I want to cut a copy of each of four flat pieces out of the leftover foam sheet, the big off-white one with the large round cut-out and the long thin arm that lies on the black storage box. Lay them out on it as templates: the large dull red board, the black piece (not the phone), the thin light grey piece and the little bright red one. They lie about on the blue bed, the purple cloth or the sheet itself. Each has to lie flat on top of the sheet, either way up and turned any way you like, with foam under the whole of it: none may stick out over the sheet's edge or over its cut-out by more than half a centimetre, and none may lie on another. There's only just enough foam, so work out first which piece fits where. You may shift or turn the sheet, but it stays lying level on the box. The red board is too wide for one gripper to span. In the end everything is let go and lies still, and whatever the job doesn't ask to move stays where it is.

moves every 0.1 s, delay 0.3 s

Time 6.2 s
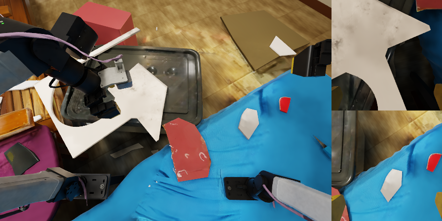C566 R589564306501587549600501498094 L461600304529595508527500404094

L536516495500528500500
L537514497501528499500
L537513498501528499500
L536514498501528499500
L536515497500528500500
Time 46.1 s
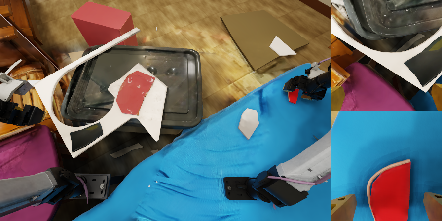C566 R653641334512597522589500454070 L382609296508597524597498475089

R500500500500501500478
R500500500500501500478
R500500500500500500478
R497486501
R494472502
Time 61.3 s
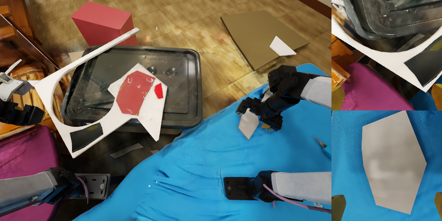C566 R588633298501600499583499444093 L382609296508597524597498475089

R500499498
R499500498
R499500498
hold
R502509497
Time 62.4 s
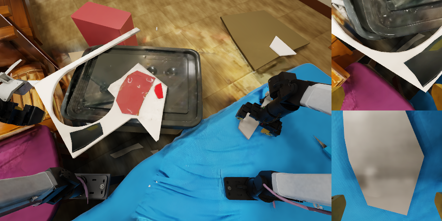C566 R588638294500600498582499443093 L382609296508597524597498475089

R501507505
R501506504
R501506502
R501506502
R500506501
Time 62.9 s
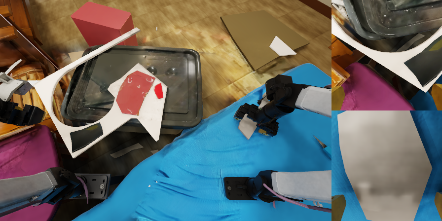C566 R589640295500600500583500444093 L382609296508597524597498475089

R500505501499500500460
R501502501500500500460
R500500501500500500472
R500500501500500500484
R500500501500500500484
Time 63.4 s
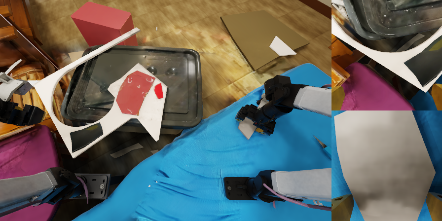C566 R589642295500600499583500444065 L382609296508597524597498475089

R500500501500500500484
R498485501
R495471501
R481465503500498500490
R469464505501496500490
R460469504501495500490
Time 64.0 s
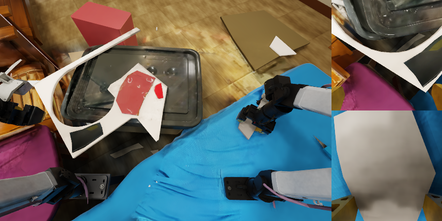C566 R589641295500600498583499444065 L382609296508597524597498475089

R457480500499497500490
R457486500499498500490
R456489502500499500490
R468491504
R468493505501501500490
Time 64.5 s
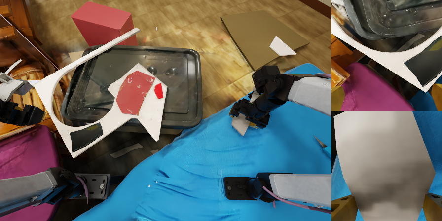C566 R574632297500600498588499453065 L382609296508597524597498475089

R465495505500500500490
R458495505500498499490
R466495505
R467495505501500500490
R466495504500500500490
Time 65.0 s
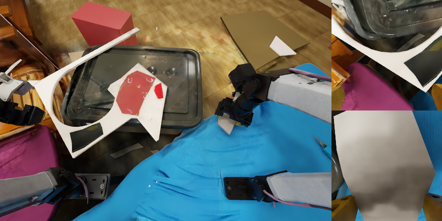C566 R559631299500600499591500459065 L382609296508597524597498475089

R459495506500499500490
R466495504
R467495504500499499490
R465495503500499499490
R458495505500498499490
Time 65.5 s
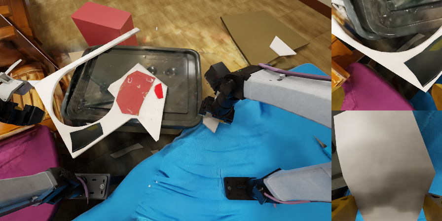C566 R543631300500600499594500466065 L382609296508597524597498475089

R466495503
R468495502500499499490
R467495502500498499490
R460495504500497499490
R467496502
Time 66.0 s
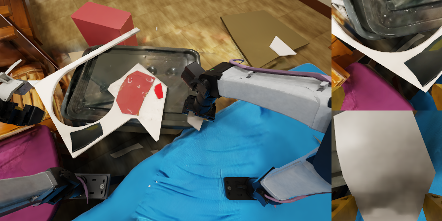C566 R529631302499600499596501471065 L382609296508597524597498475089

R468496501500498499490
R467495500499498498490
R460495502499497498490
R467496500499497498490
R469497498499497498490
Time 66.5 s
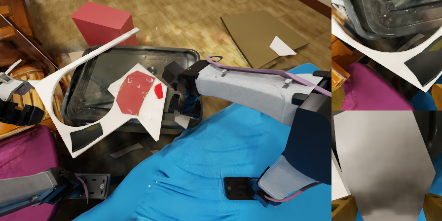C566 R515631304499600500597501476065 L382609296508597524597498475089

R469496499499497497490
R462496502499497498490
R470497500499497498490
R472503496499497497490
R476507496498498497490
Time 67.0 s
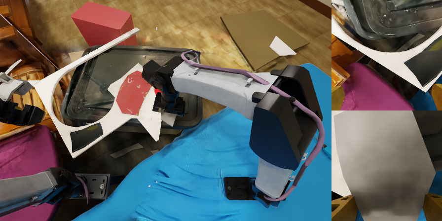C566 R499631307498600500599502483065 L382609296508597524597498475089

R474509499499498497490
R476509498499498497490
R486504496
R494506496
R499508496
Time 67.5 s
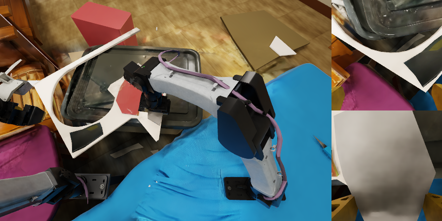C566 R486634308499600500599501489065 L382609296508597524597498475089

R499510497
R499513497
R498513498
R498513497
R498513497500500499490
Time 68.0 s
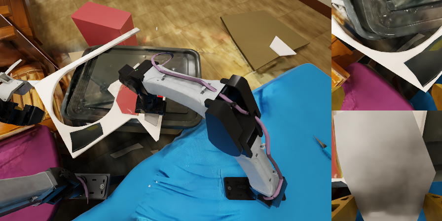C566 R484637308500600499599500490065 L382609296508597524597498475089

R499514496
R499511496
R499508496
R499505496
R499504496
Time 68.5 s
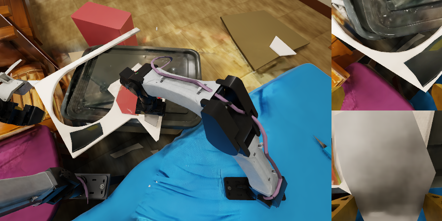C566 R484640308499600499599501489065 L382609296508597524597498475089

R500504495
R500504495
R500504496
R501503497
R502502499
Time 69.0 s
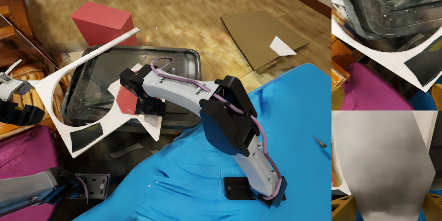C566 R484640308499600500599501490065 L382609296508597524597498475089

R502501500
R502500501
R502500500
R502500500
hold
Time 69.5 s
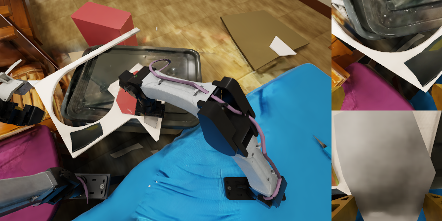C566 R483641307500600499599500490065 L382609296508597524597498475089

hold
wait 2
R500506498
R500513496
R499515496
R496512499
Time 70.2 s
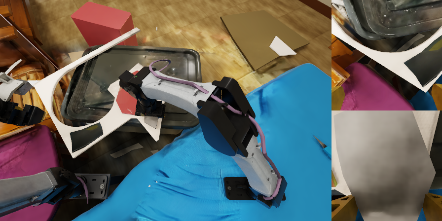C566 R484642307501600499599499490065 L382609296508597524597498475089

R493506502502499502490
R493503503502499502490
R494502502
R495501502
R495501501
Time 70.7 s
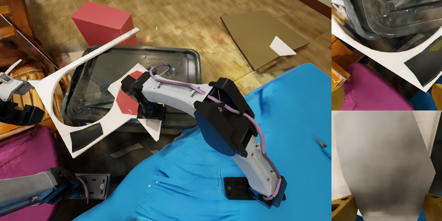C566 R485646305502600498599498489065 L382609296508597524597498475089

R495500502
R495500501501499502514
R496500501500499501514
R498500501500499501512
hold
R498498501
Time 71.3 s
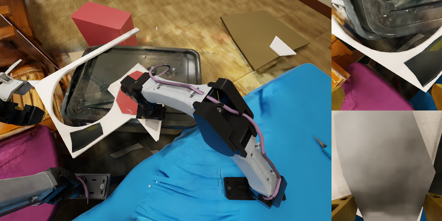C566 R484646305501600499599499490077 L382609296508597524597498475089

R498498501
R499498501
R499498501
R500484500
R501471500500499501500
R517459496500492500500
R534451492500486500500
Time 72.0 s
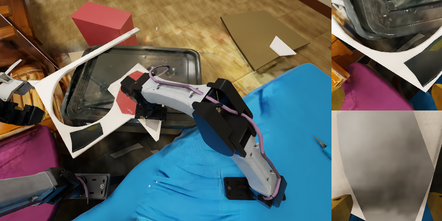C566 R484646306501600499600499490078 L382609296508597524597498475089

R545450487500482500500
R547452488501481501500
R541462492501482502500
R539470490501481501500
R540473489500481501500
